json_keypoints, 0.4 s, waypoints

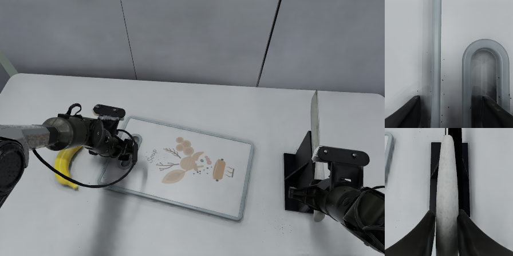R 288 -217 145, 55 -4 -83, -4 -100 2, 18. L 413 247 13, 35 -5 -93, -14 -99 0, 55. Camera 18 8 710, 57 6 -82, 10 -99 0
{"right": {"points": [221.7, -211.7, 245.2, 288.4, -197.6, 144.7, 286.7, -235.6, 145.4]}, "left": {"points": [370.1, 252.8, 124.9, 407.4, 209.7, 12.9, 417.9, 283.8, 12.8]}}

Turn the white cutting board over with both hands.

{"right": {"points": [221.6, -212.1, 238.0, 285.0, -209.1, 135.7, 284.0, -229.1, 136.4]}, "left": {"points": [370.1, 252.8, 125.0, 407.1, 209.4, 12.9, 417.7, 284.2, 12.8]}}
